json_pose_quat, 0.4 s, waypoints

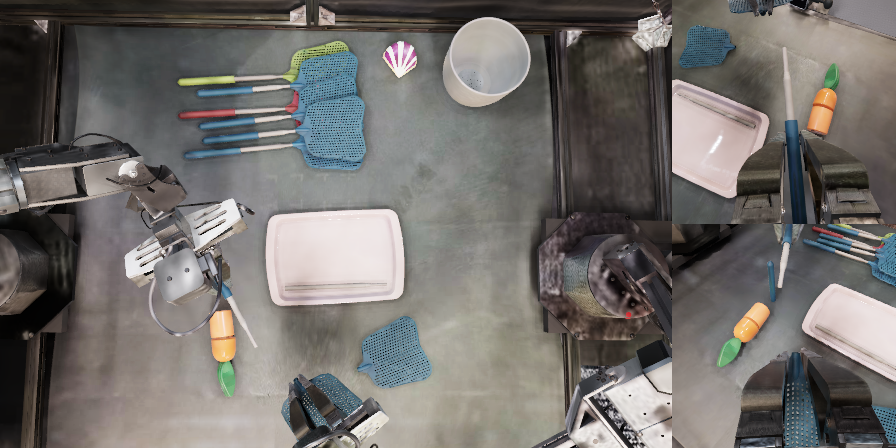R -152 12 136, 66 50 -56, 61 -79 1, 8. L -16 118 149, -61 -32 -72, -47 88 0, 11. Camera 0 -9 854, 10 -4 -99, 1 -100 4
{"right": {"position": [-0.152, 0.012, 0.136], "rotation": [0.145, -0.835, -0.287, -0.446], "gripper": 0.008}, "left": {"position": [-0.016, 0.118, 0.149], "rotation": [0.360, 0.224, -0.901, 0.089], "gripper": 0.011}}

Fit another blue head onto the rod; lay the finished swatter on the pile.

{"right": {"position": [-0.152, 0.036, 0.151], "rotation": [0.141, -0.830, -0.236, -0.485], "gripper": 0.000}, "left": {"gripper": 0.000}}
